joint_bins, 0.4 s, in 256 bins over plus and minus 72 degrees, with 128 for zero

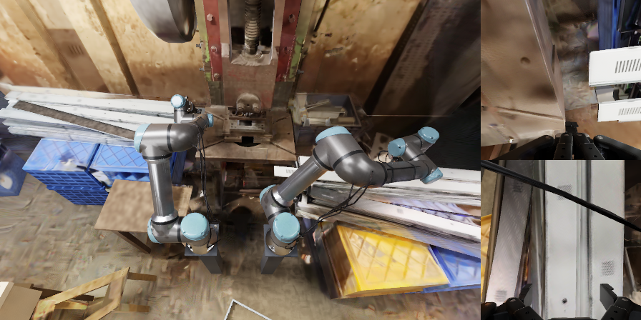R joints 17 -61 80 -111 -91 24, 332 -813 140, 0 -2 -100, 99 -12 0, 87. L joints 91 -52 88 -162 -97 13, 813 317 113, 58 -11 -81, 23 97 4, 1. Camera -330 -10 1208, 57 1 -82, 1 -100 -1

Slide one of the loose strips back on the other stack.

128 128 128 128 128 128 255 128 130 125 129 128 129 1
